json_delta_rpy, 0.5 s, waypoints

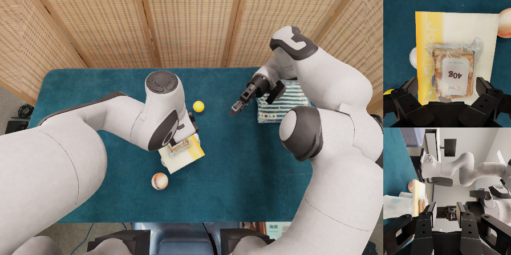R 498 -201 186, -71 71 0, 0 0 100, 30. L 421 14 152, 1 -2 -100, -51 86 -2, 85. Camera 161 -41 851, 37 0 -93, -1 -100 -1

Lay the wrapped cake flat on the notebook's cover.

{"right": {"position": {"x": 0.1, "y": -0.1, "z": -0.1}, "rotation": {"roll": -0.1, "pitch": 0.0, "yaw": 0.0}, "grip": 0.36}, "left": {"position": {"x": -5.0, "y": 7.1, "z": 44.7}, "rotation": {"roll": 1.0, "pitch": 0.5, "yaw": 1.0}}}
